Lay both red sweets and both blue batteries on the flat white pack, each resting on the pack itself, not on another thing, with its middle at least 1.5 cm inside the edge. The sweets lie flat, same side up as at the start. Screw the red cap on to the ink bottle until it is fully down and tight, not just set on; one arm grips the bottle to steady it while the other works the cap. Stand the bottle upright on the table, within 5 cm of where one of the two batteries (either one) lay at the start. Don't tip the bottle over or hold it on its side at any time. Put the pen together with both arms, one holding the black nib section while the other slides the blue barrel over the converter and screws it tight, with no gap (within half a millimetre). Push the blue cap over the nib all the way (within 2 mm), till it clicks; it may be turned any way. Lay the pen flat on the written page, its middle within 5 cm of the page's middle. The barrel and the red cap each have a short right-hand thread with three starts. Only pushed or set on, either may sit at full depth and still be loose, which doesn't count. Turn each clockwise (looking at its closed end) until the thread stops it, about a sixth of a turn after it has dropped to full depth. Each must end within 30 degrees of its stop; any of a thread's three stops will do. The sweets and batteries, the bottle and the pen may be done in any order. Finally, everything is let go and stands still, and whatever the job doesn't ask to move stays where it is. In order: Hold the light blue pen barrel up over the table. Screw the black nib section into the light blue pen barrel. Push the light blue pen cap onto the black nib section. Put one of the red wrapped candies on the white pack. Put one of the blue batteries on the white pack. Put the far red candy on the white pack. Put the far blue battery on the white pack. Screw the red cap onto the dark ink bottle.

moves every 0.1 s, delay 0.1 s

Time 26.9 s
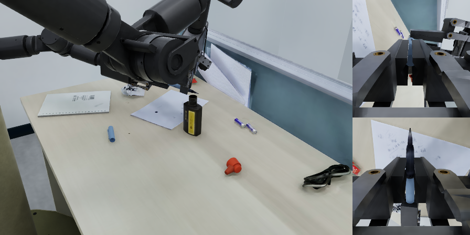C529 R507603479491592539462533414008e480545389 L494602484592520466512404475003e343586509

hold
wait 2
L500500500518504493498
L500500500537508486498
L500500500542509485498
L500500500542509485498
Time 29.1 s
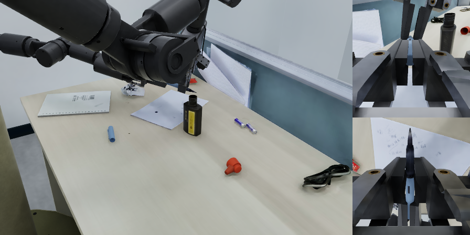C529 R505603480490591539463533413008e480545389 L492601485592520467464513408004e343584527

R502500499
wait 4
R501501499500500499522
R501501499500500499522
R502501499500500500520
R500500500500500500507
hold
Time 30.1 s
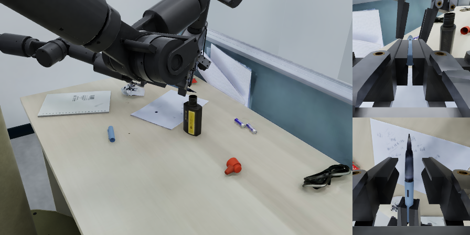C529 R506603479491592539462533413028e480545388 L492601485592520467464513408004e342584527

hold
hold
R500495498 L496499501
R501490496 L492498503
R493491489499490496522 L485497506490498504498
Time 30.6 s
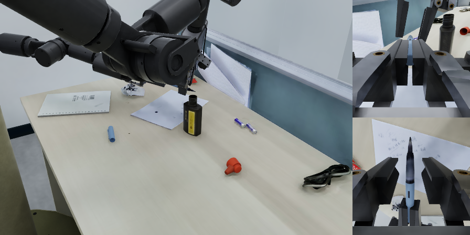C529 R506602478491592539463533413028e480545388 L491600486592519467464513408004e340584527

R484493484498479491522 L479496507480496508498
R476498481497470488517 L476496508469494511498
R471502479496464486505 L476496509461492514498
R467506477495460485500 L477496509458491516498
R465508477494457485500 L478496508456491516498
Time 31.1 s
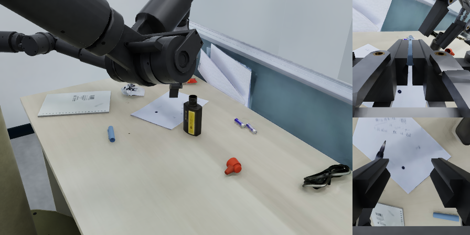C529 R494600469493596528525529408048e482547384 L479597490592520466480451415004e329584526

R465509477494456487500 L480496507457491515498
R465509477494456488500 L482496507460492515498
R465509476494456490500 L487497505471494511498
R464508477493455491500 L491498503482496506498
R465509478493456493500 L496499501491498503498e496499502
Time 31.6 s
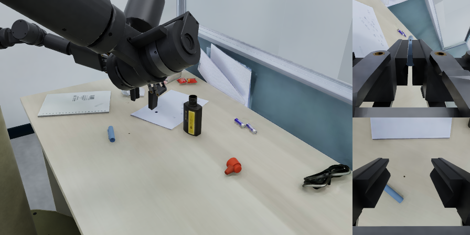C529 R475605456497599512591508458048e482548382 L471595493592519466504408460004e321585520

R465509479493456494500 Le499499507
R469510480494461495500
R472510483494465497500
R484511490496480498500
R494511497499494499500
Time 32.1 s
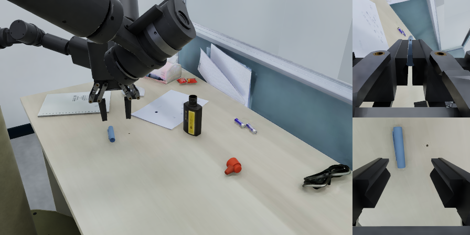C529 R460610447501600500597500523048e481546384 L470596493592519466506407462004e320585521

R499507499
R500502499
hold
hold
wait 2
R498504503500500500482
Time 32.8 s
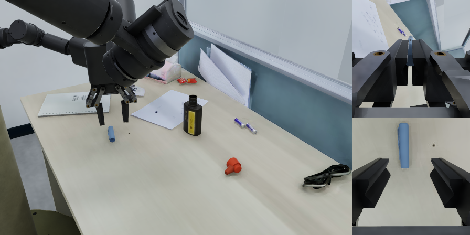C529 R460612447501600500597499523048e480547384 L470596493592519466506407462004e320585521

R496508505500500500482
R494514506500500500486
R493519507
R494520506
R495519504
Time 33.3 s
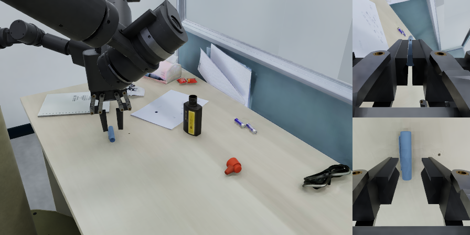C529 R458620450501600500597499523027e478549385 L470596493592519466506407462004e320585521

R498514502
R499509501
R500504500500499500473
R500501500500499500473
R500500500500500500482
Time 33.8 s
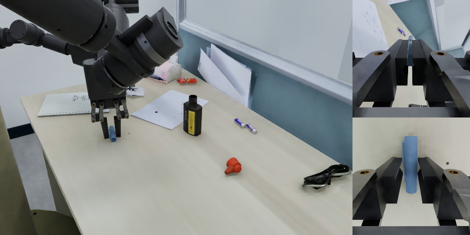C529 R457624451501600500597499524016e476550385 L470596493592519466506407463004e320585521

R500500500500500501485
R500500500500500500485
R499500500500500500485
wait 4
R500494500 L503501499
R500487500 L506502497
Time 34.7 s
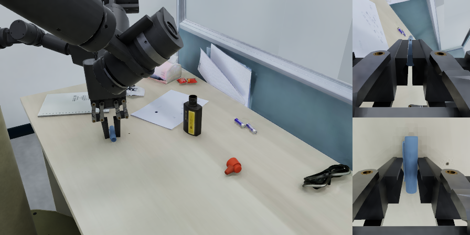C529 R457624450501600499597500524016e477550385 L471596493592520466506408462004e320585521

R505480503501506500490 L508502497
R511474506502513501490 L508501497
R520476511504523502490 L504500499e505499506
R528481515505531502490 Le501499508
R536487519506540504490
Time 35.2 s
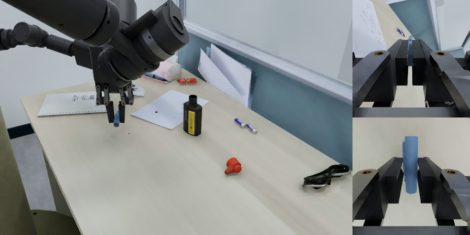C529 R464612455499600505600502491016e479548385 L473596492592519467506407463004e323585521

R541491522508546505490
R543493522508547507490
R542494522507547509490
R542494523507547511490
R542493523507546512490
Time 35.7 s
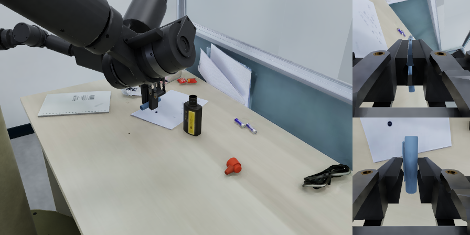C529 R486607467496598522554520418016e480548384 L473596492592519466506407463004e323585522

R542493523506546513490
R541492523506545514490 Le501499507
R536492522506541514490 Le501499507
R533493521506538514490
R515495514504523509490
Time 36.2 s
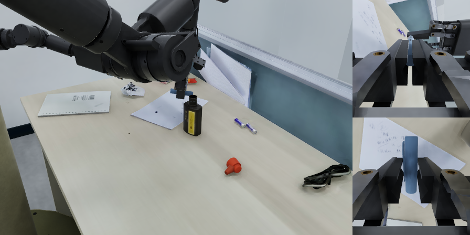C529 R507604478495593536470533411016e480546387 L473596492592519466506408462004e323584523

R500496508501508504490
R497498504
hold
hold
hold
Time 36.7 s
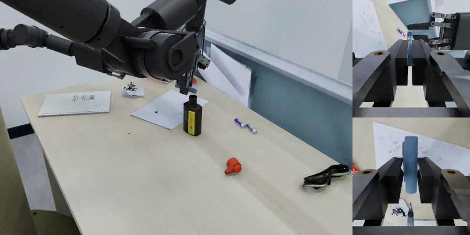C529 R507604480494593537463533413016e479544389 L473596492592519467506407463004e323584523

R500499500 L502501499
R500498500 L504501498
L507501498
L509501497e510500503
L510502496e510500503
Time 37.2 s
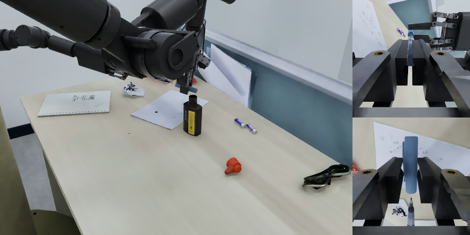C529 R507603480494592538463533413016e480544389 L476597491592519467506407463004e325585523

L510502497
Re505499495 L508502498
Re506499495 L505500498
L502500499
hold
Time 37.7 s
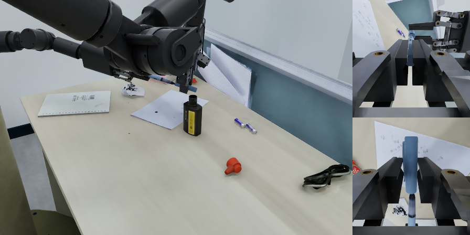C529 R507603481494592538462533413016e480543389 L479598490592519467506407463004e329585523

hold
hold
L502501499
R500501500 L505501498
L509501497
L513502496
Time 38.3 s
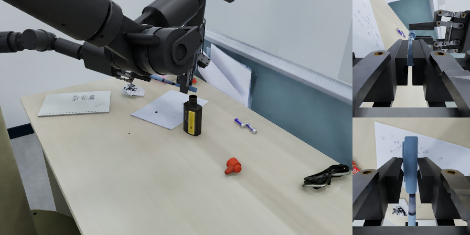C529 R507603480495593538463533413016e481543389 L481598489592520467506407463004e331585522

L515503495
L516502494
R497500500 L515502494e516499501
R494499503 L515501495e515499501
L510502497
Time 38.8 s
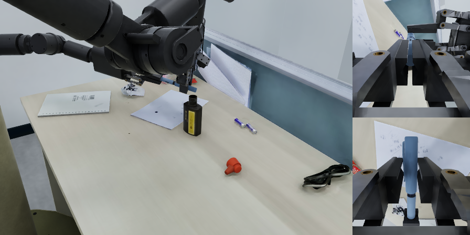C529 R507603480495593537463533413016e481543388 L489599487592519467506407462004e338585521

Re505499495 L507501498
Re505500495 L503501499
hold
hold
hold
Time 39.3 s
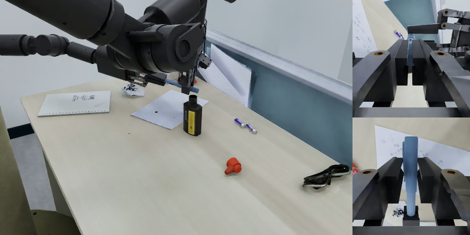C529 R508603480495593537462533413016e482543388 L491600486592519467506407463004e340585521

hold
hold
L502500499
L503500499
hold
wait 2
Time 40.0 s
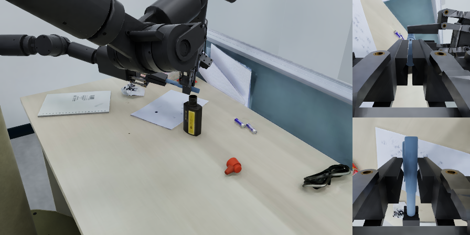C529 R508603480496593537462533414016e482543388 L492600486592519467506407463004e341585521

hold
L500501500501501500522
L500500500501501500522
R498500500 L500500500500500500518
hold
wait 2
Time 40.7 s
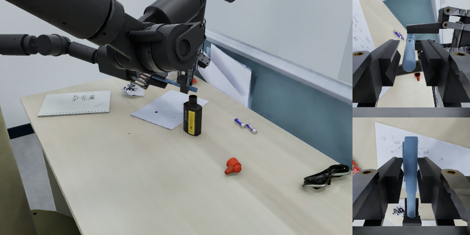C529 R507603481495592538463533413016e482543388 L492600486592519466505408462024e340585521

hold
L495499502
L489498504
L480496508503499499500
L474495511505498499500
R500504501499500498490 L477498513512494500540
R500509502497500497490 L481499514519491499540
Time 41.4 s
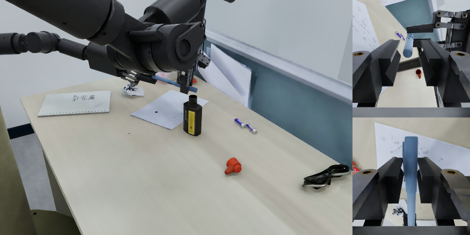C529 R507604480495593537463533413016e481542389 L482598491594521472506412453034e332585513

R499519504494500494490 L488500514526488499540
R498527505492500492490 L495501515532486499525
R498527505492499492490 L498501514534486502513
R499526504493499493490 L498502514535485506505
R499522503495499496490 L499501515533486511500e512487460
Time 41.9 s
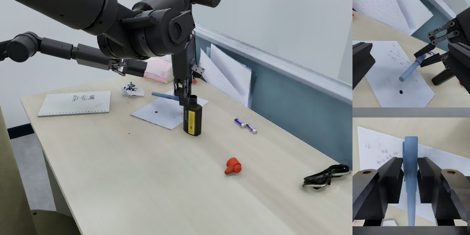C529 R506617482507597525467526409016e477539394 L479598499595529511524453415077e330584480

R499517503497499498490e497490507 L499500515533487514500
R500510502 L499498523528488517500
R500505501 L499497524518489518500e541508525
R500503500501500500514 L499499526505489519500e554506534
R500501500500500500513 L499500527497489519500
